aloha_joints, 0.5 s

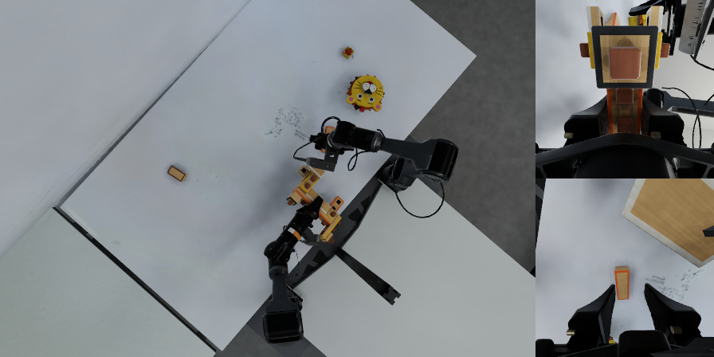R joints 20 83 -56 0 63 -97, 246 -199 85, 7 3 -100, 87 49 7, 47. L joints -43 89 -26 62 -51 71, 149 -32 105, 3 -94 -34, -12 -34 93, 31. Camera 284 52 1340, 3 -3 -100, -75 -66 0
[-0.748, 1.561, -0.456, 1.074, -0.883, 1.232, 0.31, 0.356, 1.444, -0.974, -0.001, 1.100, -1.689, 0.47]

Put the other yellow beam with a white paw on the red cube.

[-0.748, 1.560, -0.456, 1.074, -0.883, 1.235, 0.00, 0.338, 1.500, -0.931, 0.002, 1.078, -1.714, 0.49]
